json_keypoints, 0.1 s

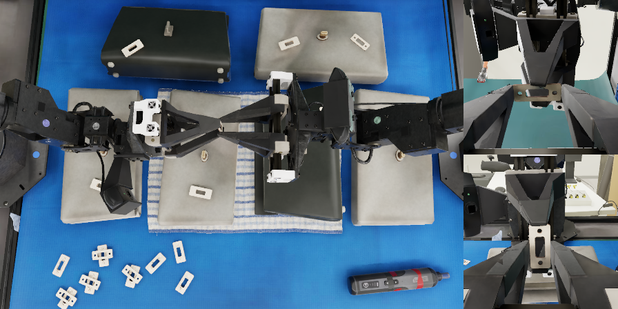R 0 26 226, 0 100 8, 100 0 0, 15. L -5 44 223, -1 -100 8, 1 -8 -100, 36. Camera -159 12 778, 21 1 -98, 1 -100 -1
{"right": {"points": [0.1, -94.0, 216.2, -17.5, 25.6, 226.1, 17.1, 25.7, 226.1]}, "left": {"points": [-4.2, 163.3, 213.3, -4.7, 41.3, 195.6, -5.4, 46.1, 251.3]}}

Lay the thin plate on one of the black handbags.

{"right": {"points": [0.1, -94.1, 216.3, -12.0, 25.5, 226.3, 11.6, 25.5, 226.4]}, "left": {"points": [-4.1, 163.2, 213.1, -4.4, 40.6, 187.4, -5.2, 46.7, 258.9]}}
